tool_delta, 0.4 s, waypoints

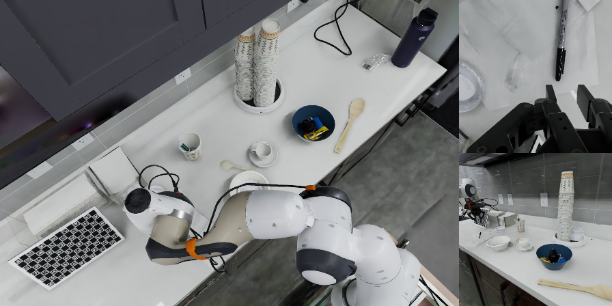R -290 1127 250, -6 100 -1, 13 0 -99, 28. Camera 1241, -4 90 44, 100 5 0

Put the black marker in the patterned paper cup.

R488513515500507501499
